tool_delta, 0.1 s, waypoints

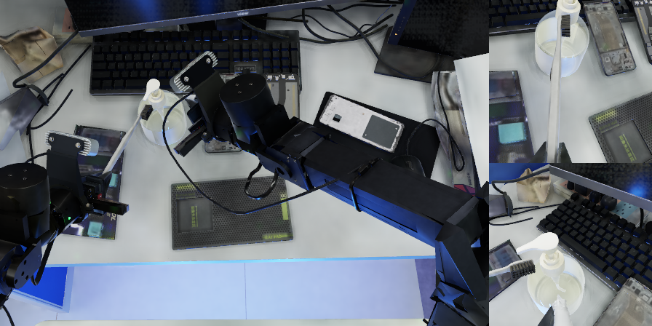R -77 684 398, -63 50 60, 69 0 73, 0. L -215 718 284, 33 62 71, 94 -17 -29, 7. Camera 866, 1 92 39, 100 -1 0

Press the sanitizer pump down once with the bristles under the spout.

R519494535500500501500 L500500500500499499493
